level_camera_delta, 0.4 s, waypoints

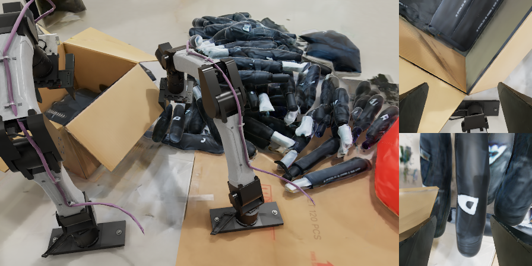R -91 697 834, -6 94 33, 100 8 -3, 68. L -395 491 645, -5 88 48, 99 -2 13, 87. Camera 802, 0 70 71, 100 0 0

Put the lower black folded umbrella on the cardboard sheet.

R504551493498498499493
